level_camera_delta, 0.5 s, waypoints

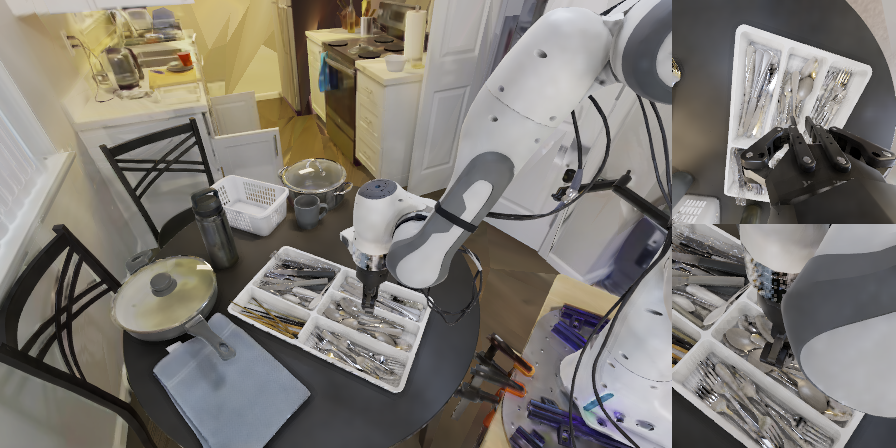R 69 674 497, 0 100 0, -22 0 -98, 22. Camera 793, -2 64 77, 100 2 0

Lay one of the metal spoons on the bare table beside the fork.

R503584499500501500499
